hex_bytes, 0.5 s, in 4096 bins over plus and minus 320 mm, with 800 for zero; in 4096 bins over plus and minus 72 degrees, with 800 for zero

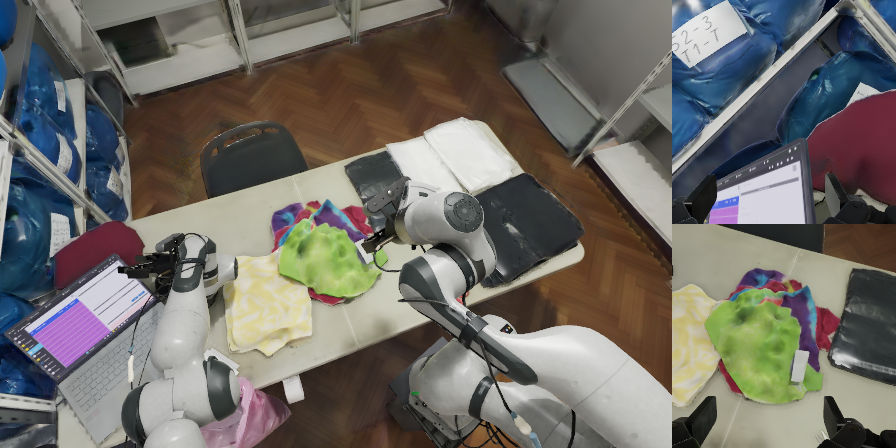R 111 824 446, -28 89 37, 78 -2 62, 89. L -658 1078 473, -100 4 6, 7 70 71, 89. Camera 1217, 0 87 50, 100 0 0

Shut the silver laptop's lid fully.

8008008008008008000008148269577C883A7D001B
